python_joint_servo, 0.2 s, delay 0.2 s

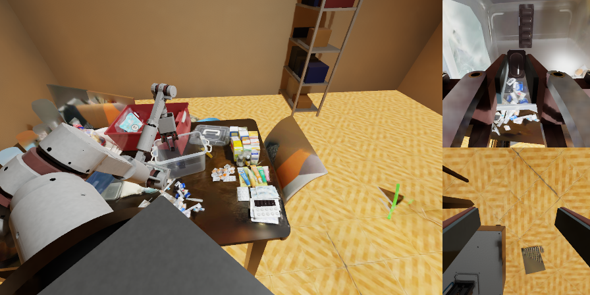R joints 112 -72 -80 -117 23 125 1, 447 -400 165, 27 3 -96, 1 -100 -3, 78. L joints -112 -65 69 -98 -17 127 -37, 475 702 176, 0 0 -100, 83 -56 1, 19. Torso joints 631. Base. Head 40 41. Camera 100 34 806, 56 49 -67, 64 -77 -2
right.servo_j([1.962, -1.257, -1.404, -2.041, 0.393, 2.186, 0.021])
right.gripper.move(0.078)
left.servo_j([-1.955, -1.142, 1.202, -1.705, -0.290, 2.209, -0.642])
left.gripper.move(0.019)
torso.move(0.631)
base.move(0.000, 0.000, 0.000)
head.move(0.700, 0.722)

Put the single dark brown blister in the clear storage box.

left.servo_j([-1.830, -1.194, 1.182, -1.642, -0.269, 2.019, -0.624])
left.gripper.move(0.014)
head.move(0.698, 0.720)
